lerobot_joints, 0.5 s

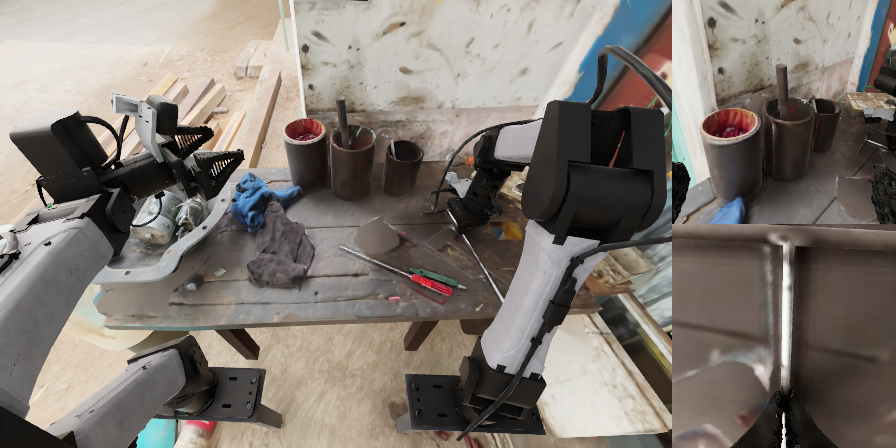R joints -11 119 80 -52 -1 -26, 367 -302 14, 0 1 -100, 24 -97 -1, 4. L joints 21 56 39 6 63 9, 308 188 301, 74 -67 -10, -67 -74 2, 94. Camera -67 -17 575, 62 4 -78, 4 -100 -2
{"right_j1.pos": -11.4, "right_j2.pos": 118.6, "right_j3.pos": 80.2, "right_j4.pos": -51.8, "right_j5.pos": -0.5, "right_j6.pos": -25.6, "right_grip.pos": 5, "left_j1.pos": 21.3, "left_j2.pos": 56.0, "left_j3.pos": 38.7, "left_j4.pos": 5.6, "left_j5.pos": 62.5, "left_j6.pos": 9.3, "left_grip.pos": 100}

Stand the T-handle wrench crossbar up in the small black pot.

{"right_j1.pos": -9.5, "right_j2.pos": 108.2, "right_j3.pos": 96.2, "right_j4.pos": -64.5, "right_j5.pos": -2.3, "right_j6.pos": -18.7, "right_grip.pos": 0, "left_j1.pos": 21.3, "left_j2.pos": 56.0, "left_j3.pos": 38.7, "left_j4.pos": 5.6, "left_j5.pos": 62.5, "left_j6.pos": 9.3, "left_grip.pos": 100}
